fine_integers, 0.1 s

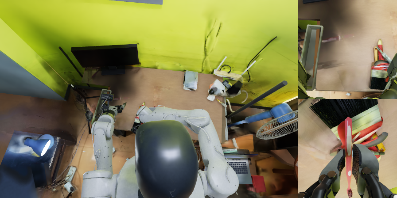R 380 66 84, 10 10 -99, 67 73 14, 10. L 458 233 284, 81 -14 -57, -16 -99 2, 121. Camera 79 26 1359, 34 0 -94, -4 -100 -1
38043,6552,8376,11125,28652,2019,1029,45759,23268,28411,27002,-2035,14069,12060

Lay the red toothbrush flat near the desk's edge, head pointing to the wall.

38147,3945,8433,10446,29053,1972,0,45756,23243,28408,26998,-2040,14066,12060
